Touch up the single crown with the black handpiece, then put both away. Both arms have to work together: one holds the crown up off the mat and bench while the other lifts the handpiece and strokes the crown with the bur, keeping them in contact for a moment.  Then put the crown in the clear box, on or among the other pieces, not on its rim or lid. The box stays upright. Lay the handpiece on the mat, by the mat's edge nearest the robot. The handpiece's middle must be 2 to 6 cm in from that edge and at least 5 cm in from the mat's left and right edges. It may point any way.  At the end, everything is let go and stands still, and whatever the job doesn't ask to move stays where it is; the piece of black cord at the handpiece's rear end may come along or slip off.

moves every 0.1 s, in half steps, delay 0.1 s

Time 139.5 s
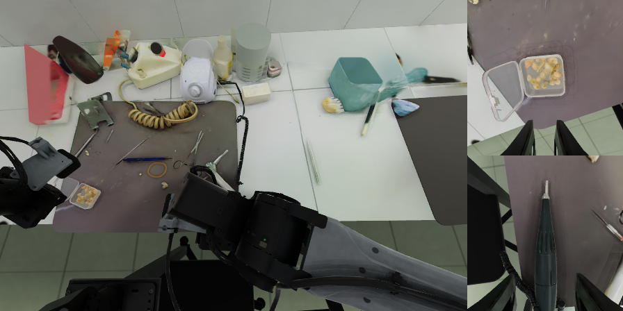C572 R486612249460592501509503600046 L406609260488599511587516453018

R502506500
R502506500
R500506500
R500506500
R500506500
R500506500
R500506500
R500504500
R500506500
R500504500
R500504500
R500504500
R500504500
R500504500
R500504500
R500504500
R500504500
R500506500
R500506498
R500504498
R500504498
R500504498
R500504500
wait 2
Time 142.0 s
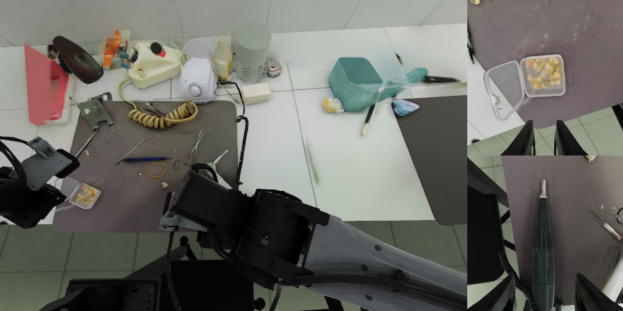C572 R486612250460592501509503600046 L406609260488599511587516453018

done
